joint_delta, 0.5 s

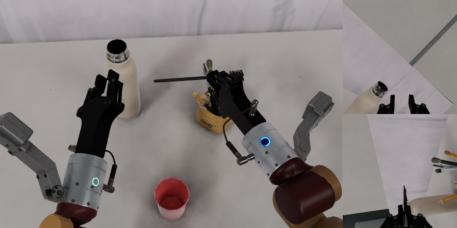R joints 22 19 -31 -99 119 -11 -21, 593 -54 220, 92 39 -9, -11 5 -99, 5. L joints -10 25 22 -109 -66 -6 17, 570 128 265, 97 -22 12, -24 -71 66, 24. Camera 168 60 782, 53 -5 -85, -9 -100 0

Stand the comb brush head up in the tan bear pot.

R587580454497413565415495 L496508505499493494503501
